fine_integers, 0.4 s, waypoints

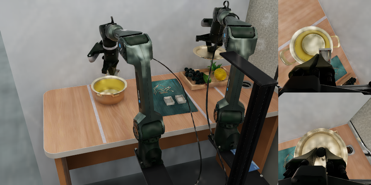R 399 -280 194, 45 -14 -88, -31 -95 0, 22. L 409 200 129, 21 -5 -98, 82 -53 20, 2. Camera -690 379 734, 81 -23 -54, -27 -96 0
39861,-27980,19374,29470,-4643,7306,2183,40918,20026,12875,26162,14422,2398,169

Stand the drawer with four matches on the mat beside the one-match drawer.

39862,-27979,19374,29481,-4660,7314,1076,35539,12010,11473,29023,7590,1099,31
